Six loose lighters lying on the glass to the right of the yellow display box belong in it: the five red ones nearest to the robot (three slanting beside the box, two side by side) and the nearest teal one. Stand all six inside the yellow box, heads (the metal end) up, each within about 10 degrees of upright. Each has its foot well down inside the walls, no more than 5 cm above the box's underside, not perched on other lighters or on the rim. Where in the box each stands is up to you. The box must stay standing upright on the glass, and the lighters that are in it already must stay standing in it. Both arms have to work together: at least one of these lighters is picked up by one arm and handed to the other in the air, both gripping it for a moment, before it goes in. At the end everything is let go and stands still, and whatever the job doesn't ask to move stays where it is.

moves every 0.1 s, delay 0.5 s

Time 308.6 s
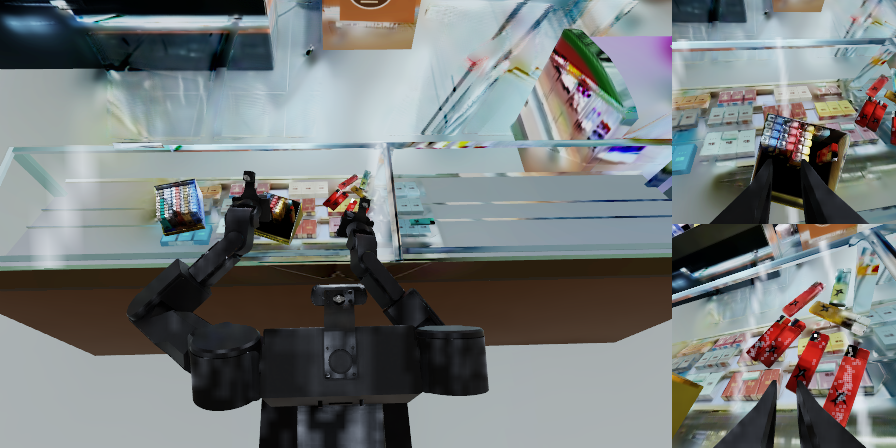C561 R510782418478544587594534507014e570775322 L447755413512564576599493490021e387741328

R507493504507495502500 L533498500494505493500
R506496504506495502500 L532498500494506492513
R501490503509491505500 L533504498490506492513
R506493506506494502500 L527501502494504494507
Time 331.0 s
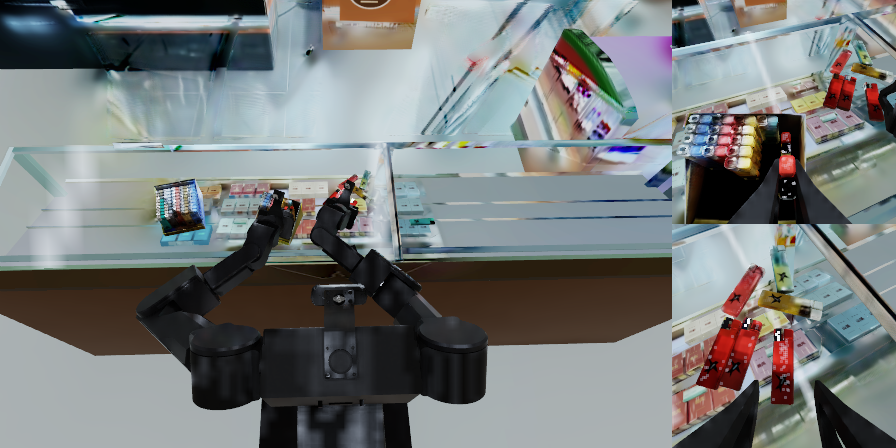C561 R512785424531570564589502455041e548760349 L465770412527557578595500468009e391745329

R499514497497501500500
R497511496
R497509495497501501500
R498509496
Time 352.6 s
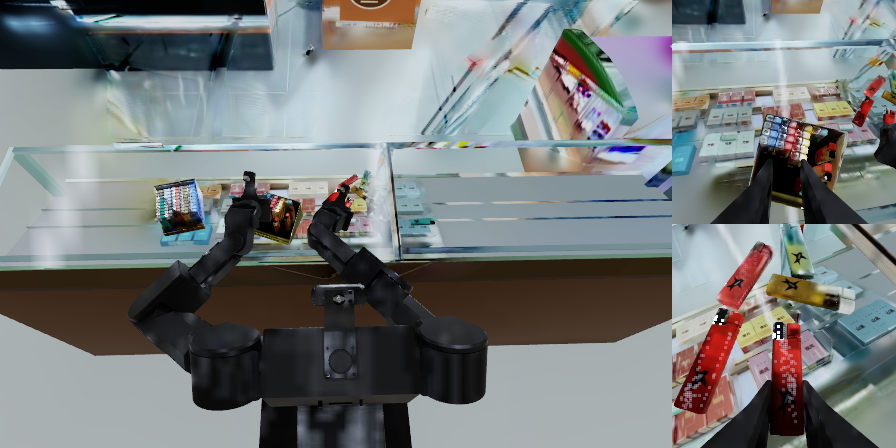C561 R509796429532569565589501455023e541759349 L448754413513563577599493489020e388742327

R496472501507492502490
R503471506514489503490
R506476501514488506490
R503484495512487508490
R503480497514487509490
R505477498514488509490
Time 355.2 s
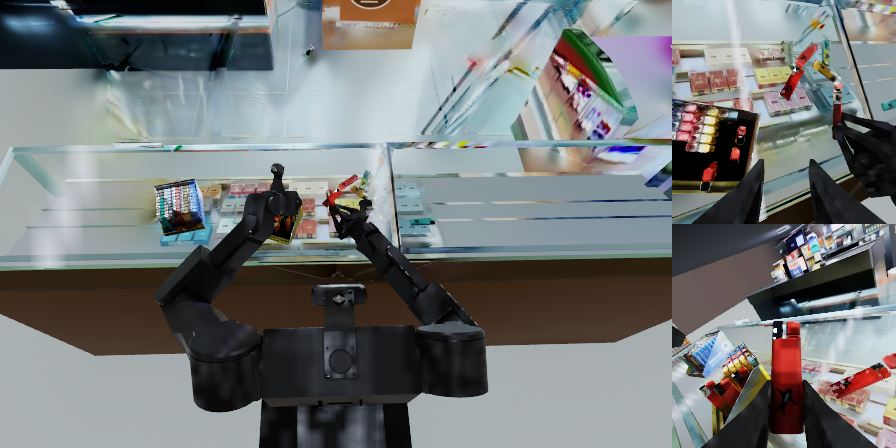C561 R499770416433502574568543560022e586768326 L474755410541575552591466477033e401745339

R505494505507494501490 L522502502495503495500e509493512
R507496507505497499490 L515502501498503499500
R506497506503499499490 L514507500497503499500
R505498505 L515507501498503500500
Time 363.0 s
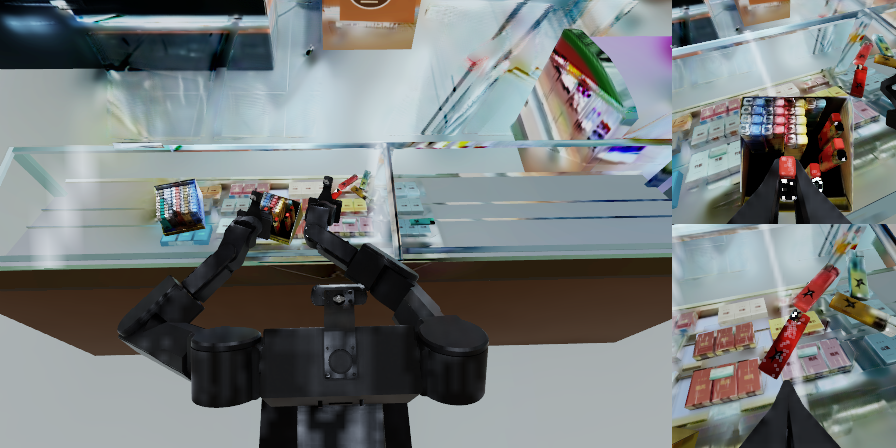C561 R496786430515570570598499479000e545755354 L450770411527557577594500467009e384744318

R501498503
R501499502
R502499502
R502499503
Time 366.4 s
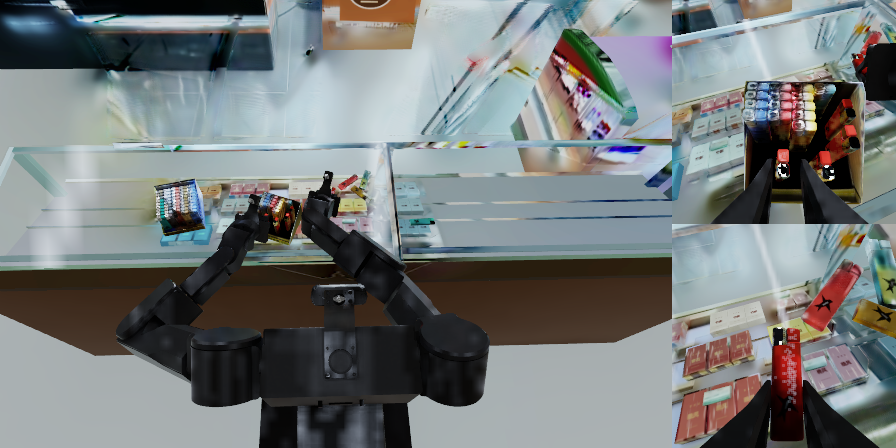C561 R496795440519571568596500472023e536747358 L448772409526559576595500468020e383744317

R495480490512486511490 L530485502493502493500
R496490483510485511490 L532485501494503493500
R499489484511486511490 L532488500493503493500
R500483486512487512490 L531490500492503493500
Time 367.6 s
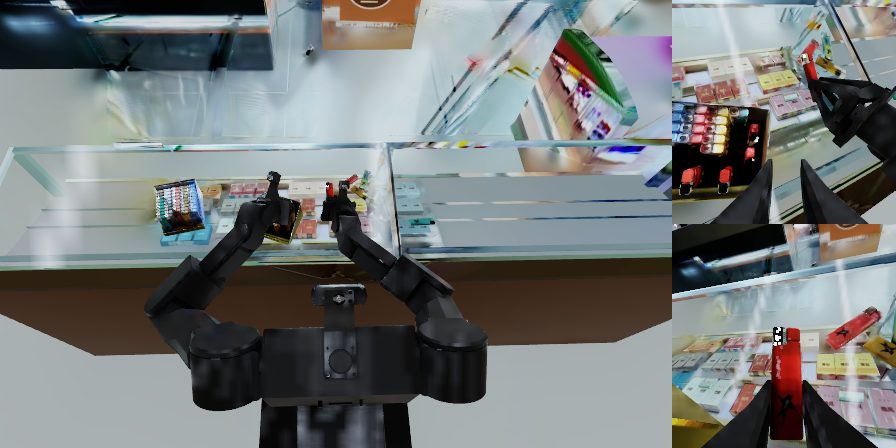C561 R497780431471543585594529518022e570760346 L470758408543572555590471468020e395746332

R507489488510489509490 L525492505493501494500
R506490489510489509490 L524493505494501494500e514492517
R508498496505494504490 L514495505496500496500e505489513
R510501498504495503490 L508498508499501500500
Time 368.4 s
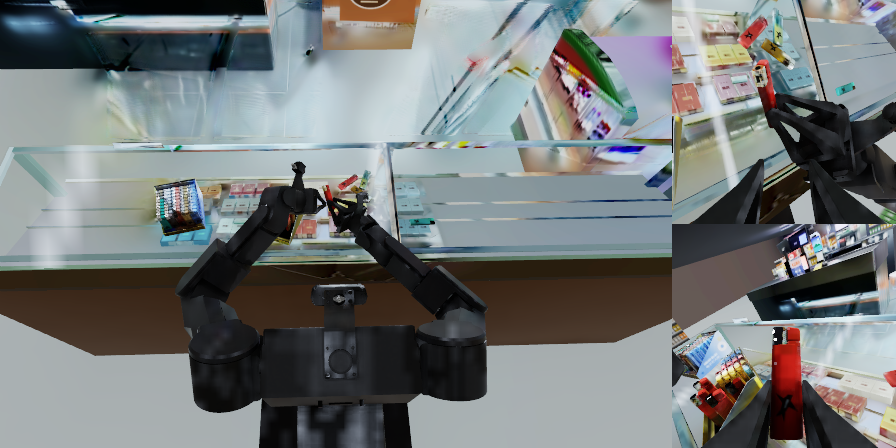C561 R498768421432503573568539562022e589760336 L490755409558573536582449473033e410748344

R502496496504496504490 L506502504
R505498498504496503490 L508503505e502492508
R506498499504496502490 L510502505e503491508
R505497500504496502490 L506502506
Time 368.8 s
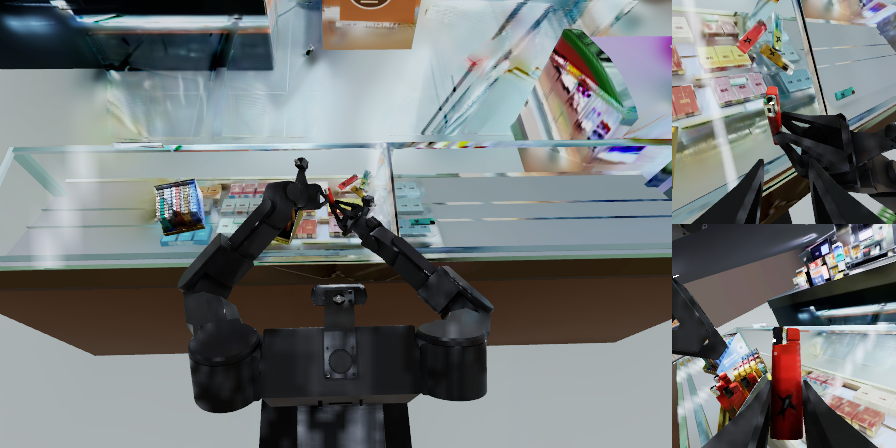C561 R499767418425493566559539571022e592759335 L492755411558574534582448474033e412746347

R503497501503498501490 L503502505
R502501503 L504500502
L504499500
L504498500
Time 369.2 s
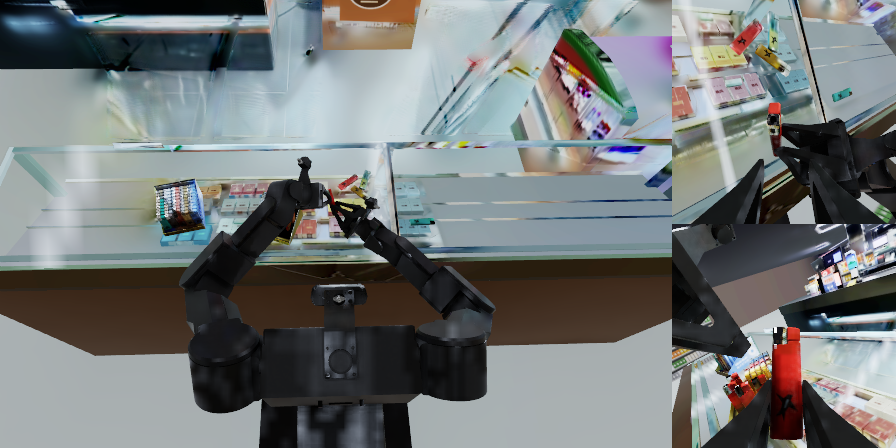C561 R500766415422486561552539576022e593759335 L495756413559574533581448474033e413745348

L504499500
L504499500
L504499500
L502499500
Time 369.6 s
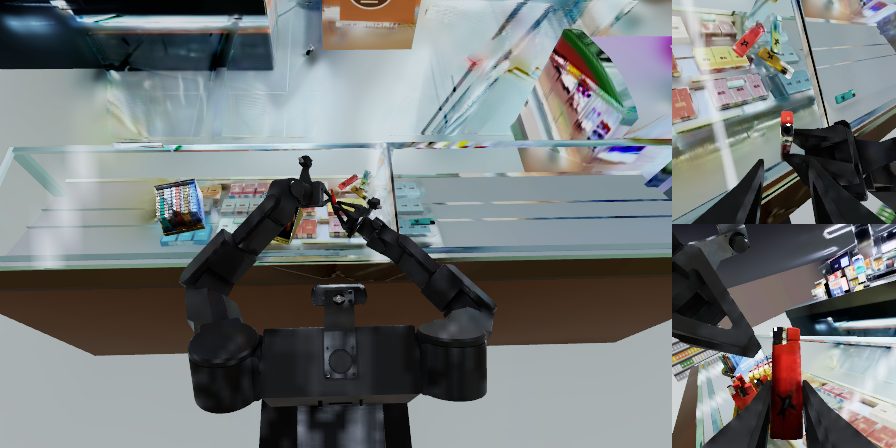C561 R501765415421482558549538578022e594758335 L494757414558574534582448475033e413744349

hold
hold
hold
L507508508499500499500
L513515517
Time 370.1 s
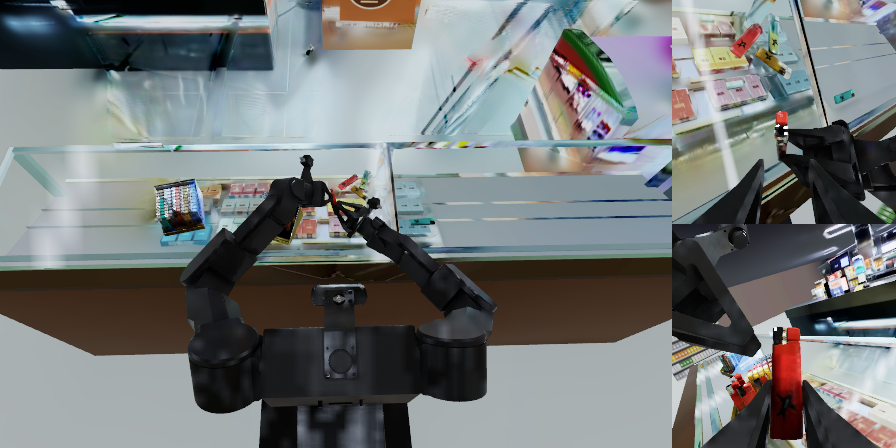C561 R501765416421482558549537579022e594758336 L495756414558574533582448474033e414744350

L512516516498499500493
L506512511498499501493
L500506507500499501489
L500504505500499500494
L501502501500500500477
L501501500500500500480
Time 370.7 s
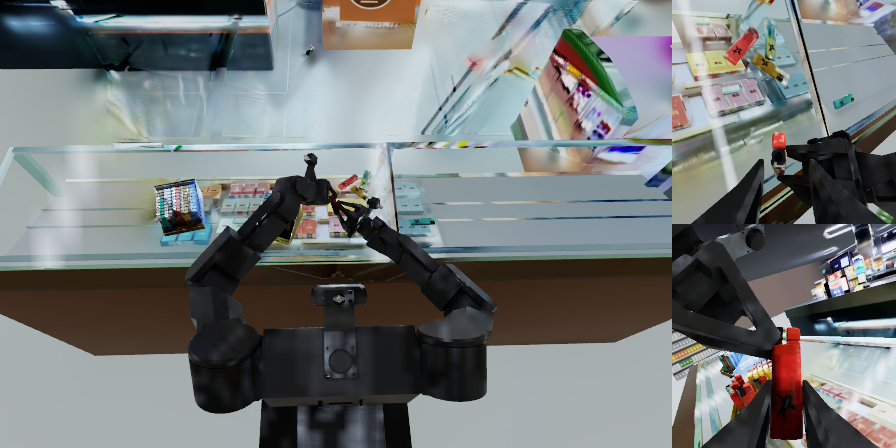C561 R501765416421482558549537579022e594758336 L499759418559574533581447473032e417744351

L501500499500500500491
L501500499500500500492
L501500499500500500492
hold
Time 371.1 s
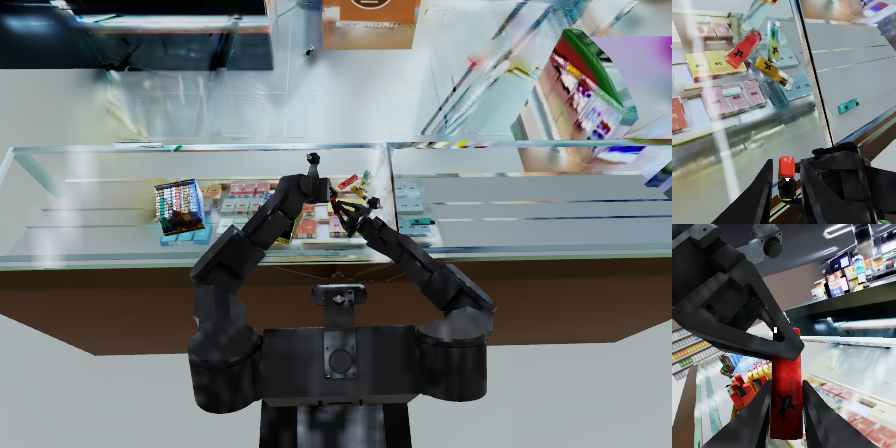C561 R501765416421482558549537579022e594758336 L500762421558574533581448474015e419744352

hold
R499500499500500500521
R499499500500500500521
R499499499499499500514
hold
L498501500
hold
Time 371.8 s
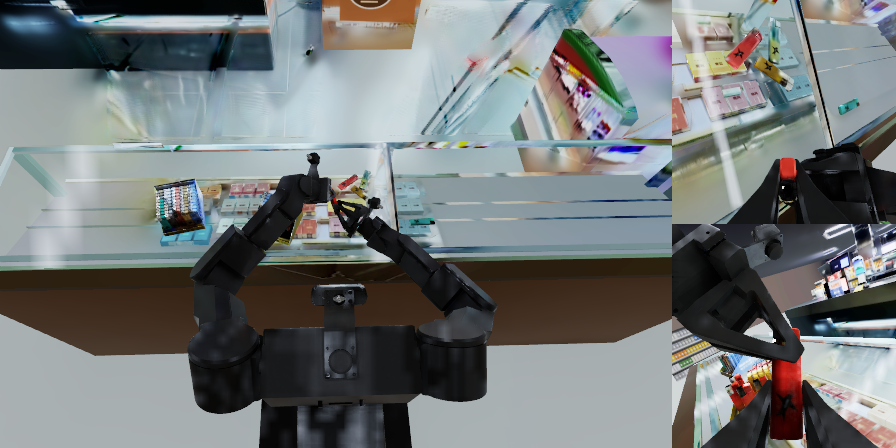C561 R501765416421482558550537579025e594757336 L500762421558574533581448475009e419744353

L498500501
R512502492499501500500 L491491504502500501491
R524506484499503500500 L484483506503500502491
R527505486497506500500 L471482505508498504491
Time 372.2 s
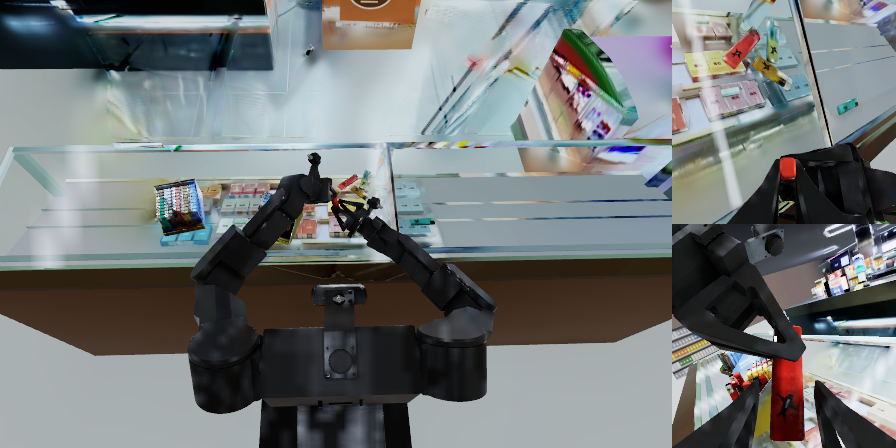C561 R501765416420483558550537579041e595757335 L500762421559574533581447474009e419744353

R520510490493509499500 L459485503512497506491
R511500494495508500500 L457493496511498506491
R508494495495508502500 L459497494510498506491
R512499497494509500500 L462499491510499506491
R512500496494509500500 L461497492511498507491e471503476
R508499496496506501500 L472498493506498504491e481503483
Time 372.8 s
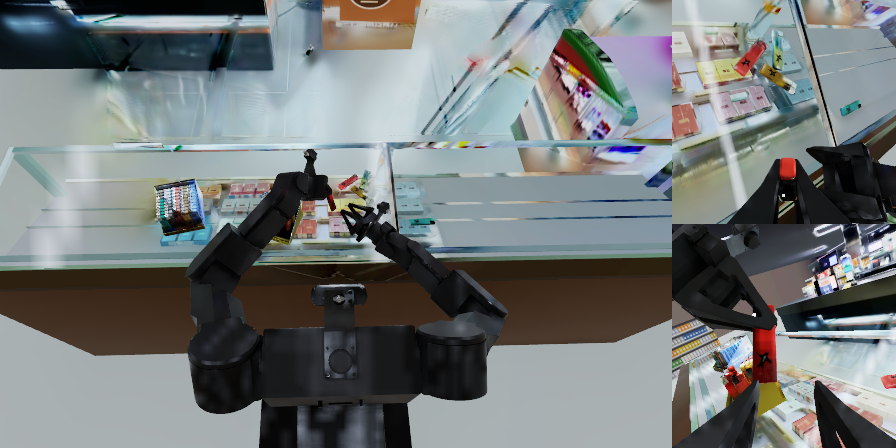C561 R509768413424487564556538573041e600757331 L495758422555574538583452472009e415742352

R507498496497506501500 L475498493506499502492
R511501499495509500500 L468494495510499505492
R511501497494509500500 L455496494510497507491
R505499496496505501500 L467497496506497504491
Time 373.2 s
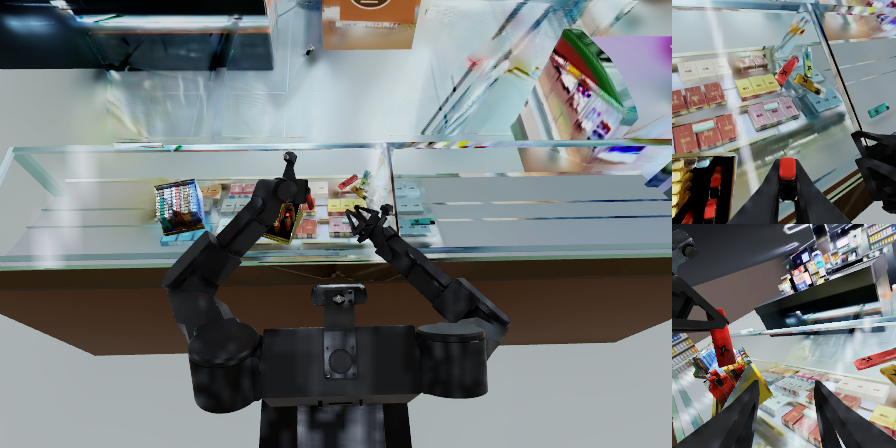C561 R513769414434494575566543562041e601759326 L479756420546573551588466468009e403741345

R504497496496506502500 L471496495507498504491
R508501498494509501500 L468493495511499505491
R507500496494509501500 L457496492510498506491
R500498496497505502500 L465498495506497505491e482497477
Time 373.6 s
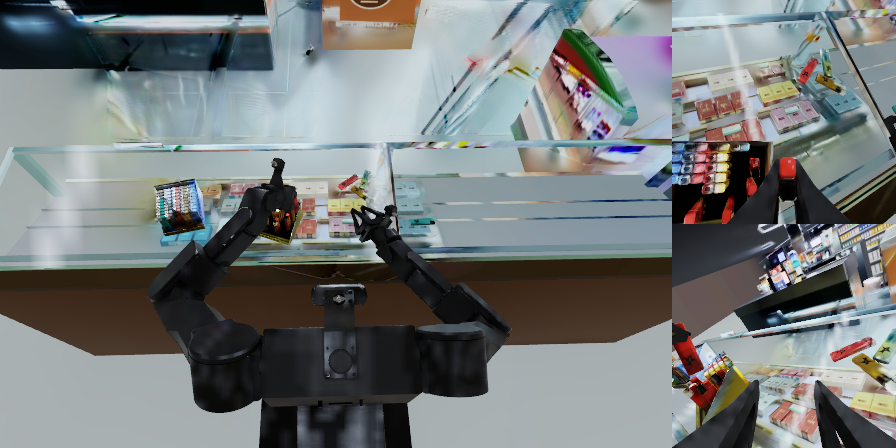C561 R518770414444501583574546550041e601761323 L469756418541570559591476466009e396741338

R501497497496506503500 L470499496507497505491e486500478
R509502499492512501500 L472500495510499504491
R505499497495509501500 L472504493506498504491
R502497496495508502500 L474514497503497504491
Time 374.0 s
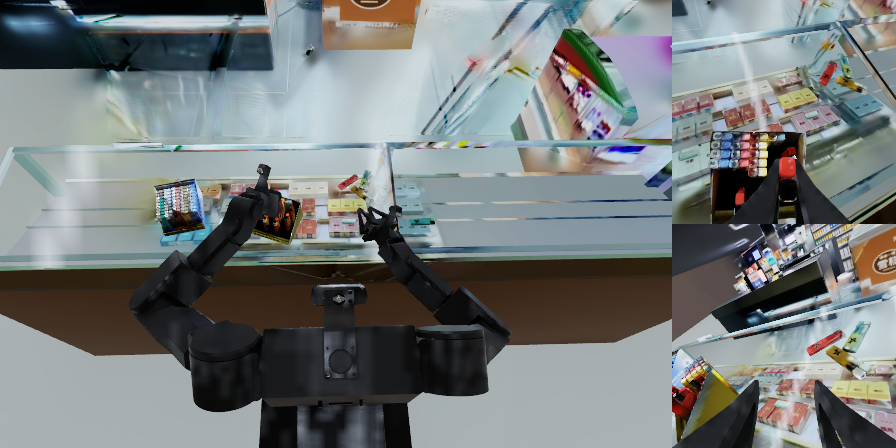C561 R523771415454509589580547537041e601762320 L457756416535565567593486465009e388739330

R511501498492514500500 L488519501504499502491
R511500498492515501500 L492534500
R507499498491514502500 L492541503
R510498500492515501500 L497528502
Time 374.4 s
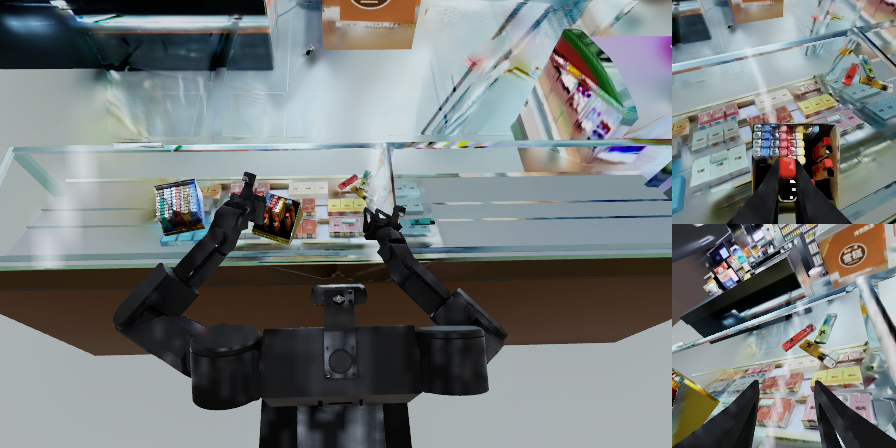C561 R528773415467518593585549521041e599764320 L446757414530560574594496466009e382738321

R511497502493514500500 L501515499
R509496504493514500500 L500503500
R510497503492515500500 L499502501
R507501502491514500500 L499502501
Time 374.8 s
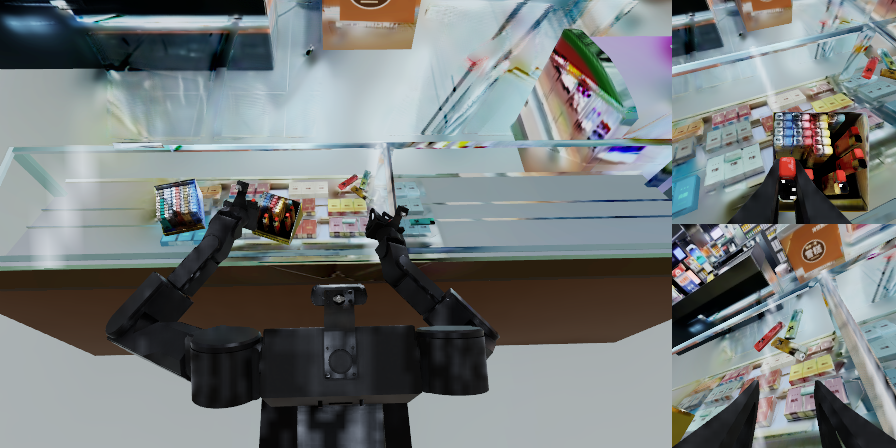C561 R534776415487531594588547496041e595766320 L441763414527556578595501467009e380739317

R508504503491514499500 L499502500
R512506503491514498500
R512506503490514498500
R512506503490515498500
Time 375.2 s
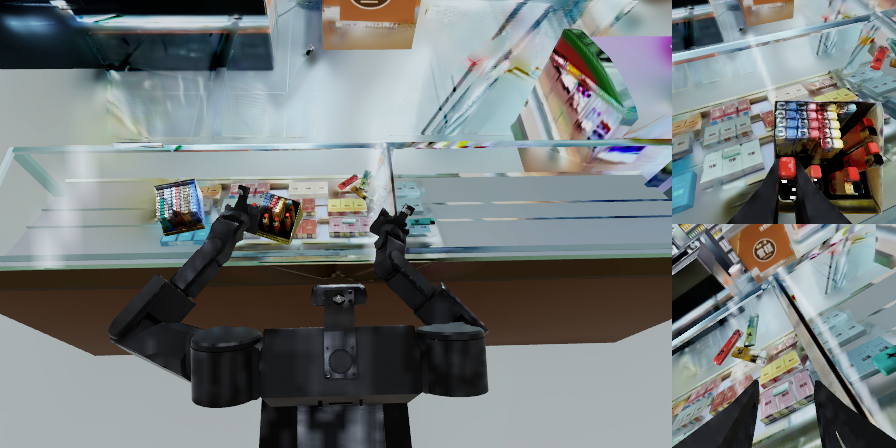C561 R543777415511544589585543469041e589767325 L441768414526557578595500468009e380740316

R511504505491515498500
R505522499485516503500
R515517500487518499500
R520519499486518499509e472504505
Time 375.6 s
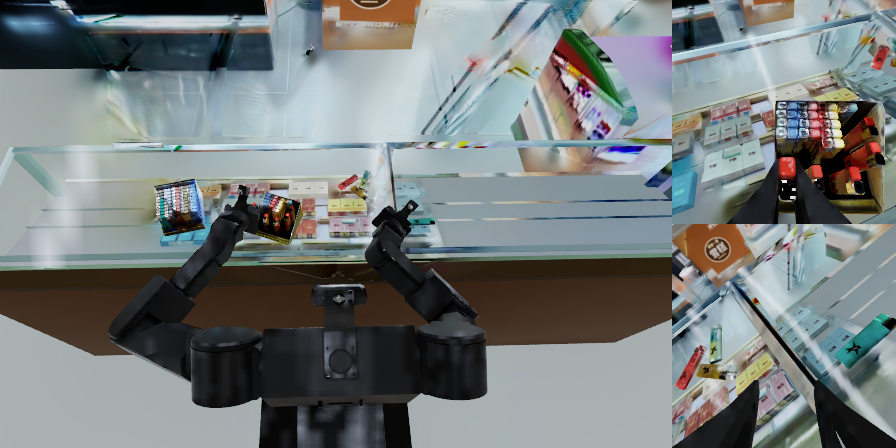C561 R550778415530555578576535445041e583765334 L441768414526557578595500468009e380740316

R519513501488517500509e467504504
R515514500488518501505
R514514498487518501500
R511518500488515502500
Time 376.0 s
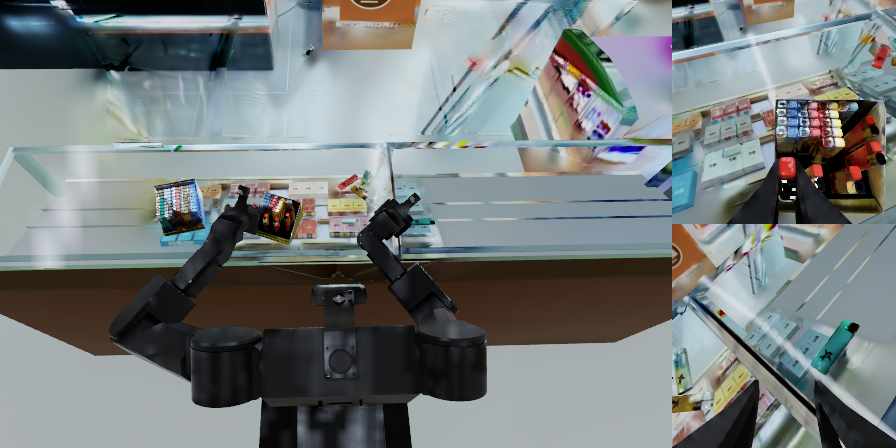C561 R555777416548562562564524427041e571766338 L441769414526558577595500468009e380740316

R510519500491512502500e471496507
R505516498493507501500e474500501
R493518496496503505500
R495514498
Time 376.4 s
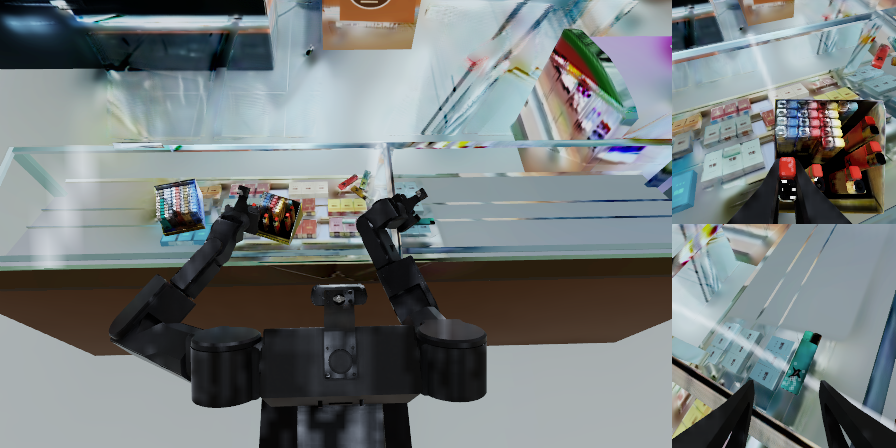C561 R564780416564567539544510411048e560767339 L441769414526558577595500468009e381741316

R500511499
R501510499e486502497
R505509499498501499500e485503496
R495516495498503505500
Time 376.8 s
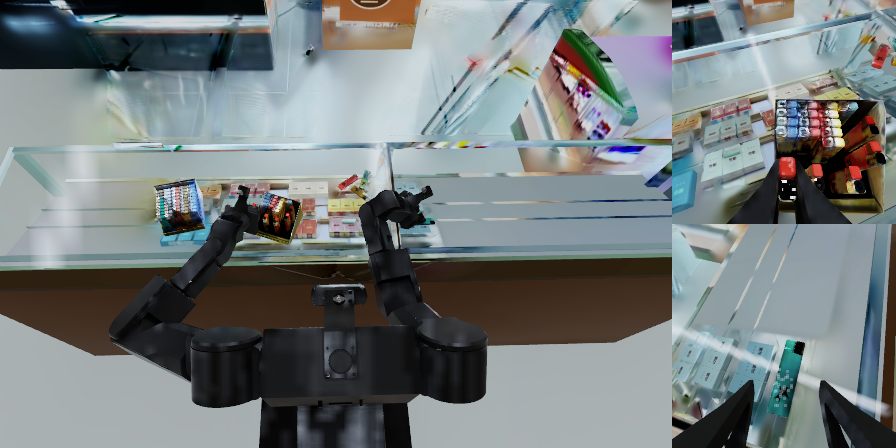C561 R569784417568570523531502405048e551766342 L441769414526558577595500468009e381741316

R491511498
R495506499
R495504499
R495503499
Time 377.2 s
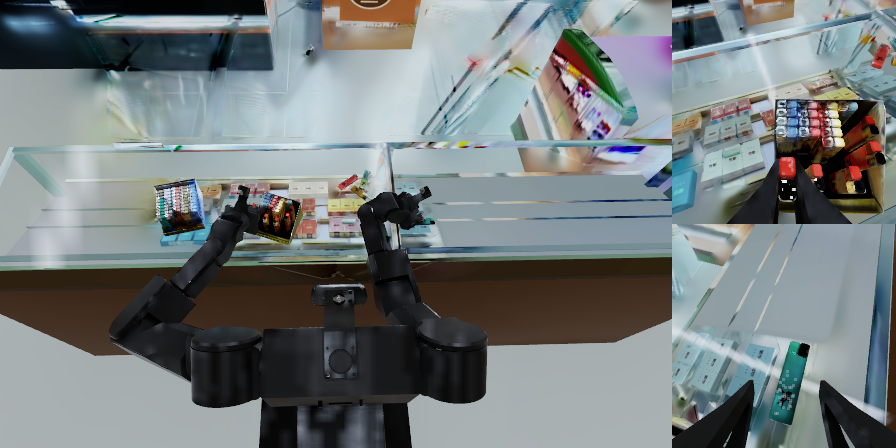C561 R571786418569568523531501405048e550766342 L441769414526558577595500468009e381741316

R495503499
R495503499
R495503499
R496502499
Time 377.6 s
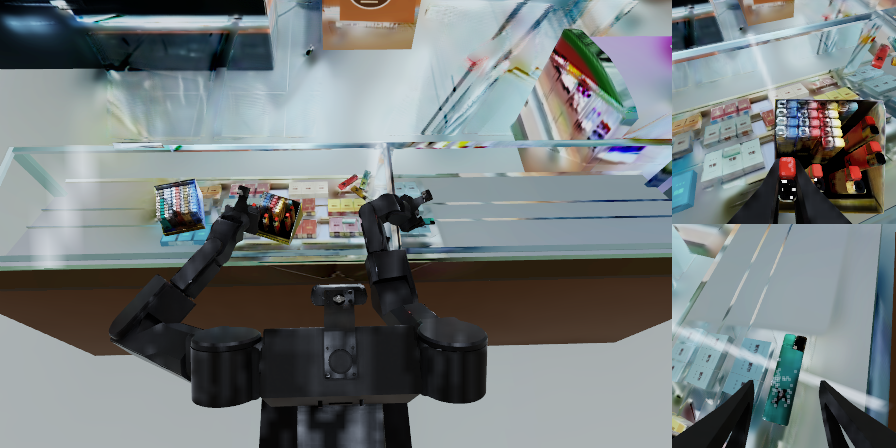C561 R570789417568571521530500404048e548766341 L441769414526558577595500468009e381741316

R497502500
R499502499
hold
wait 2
R501503501 L501510501
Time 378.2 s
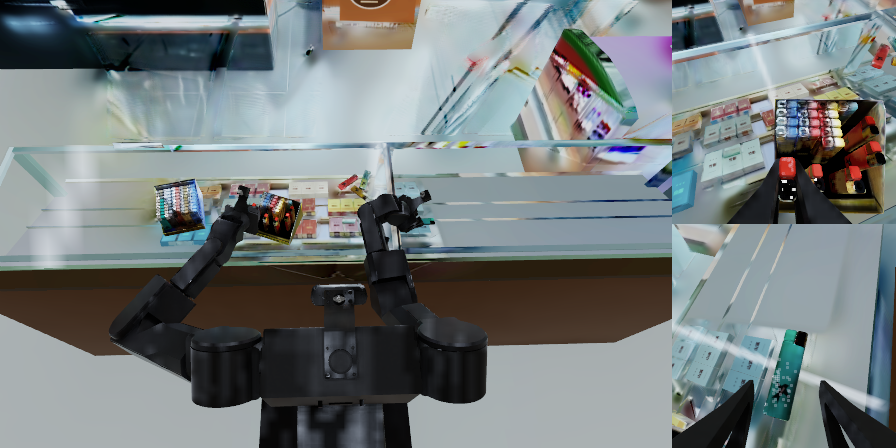C561 R569790417567571521530500405048e548766341 L441769414526558577595500468009e381741316

R502506503 L503519502
R504506502 L503526501
R506504502e496499500 L503526499
R507503503e494500500 L501521499
R503507500500502502500 L500517499
R501504501 L500512499
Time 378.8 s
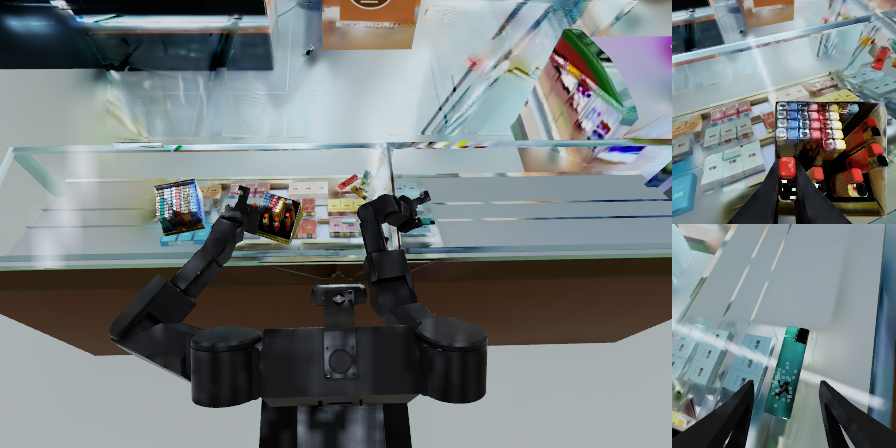C561 R568791417567572521530500405048e547766341 L441770415526556578595500468009e381741316

R502503501 L500510499
R502503501 L500507499
R502504501 L501505499
R501504501e492500499 L502503499500501500514
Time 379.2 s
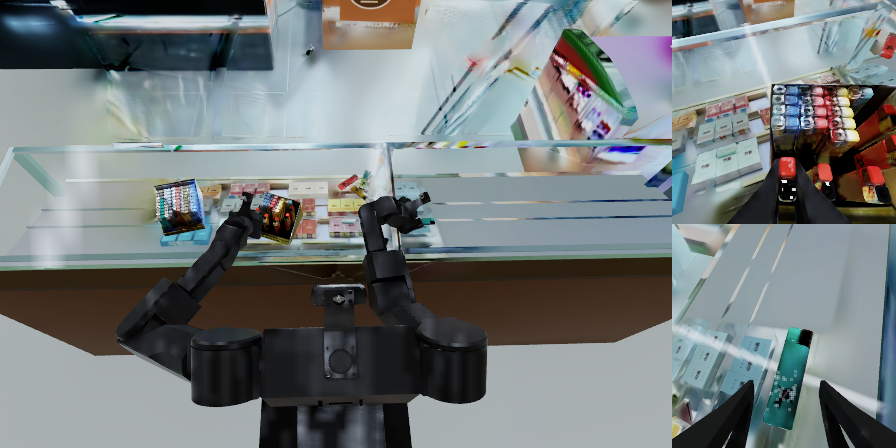C561 R570793418568570522530500405048e546766341 L442778415526557578595500468009e383744316

R501504500e492500499 L502503499500501500514
R499504499500501502483 L499501498499500500511
R502503500500501501483 L497498498
R503503499500501501486 L497492498
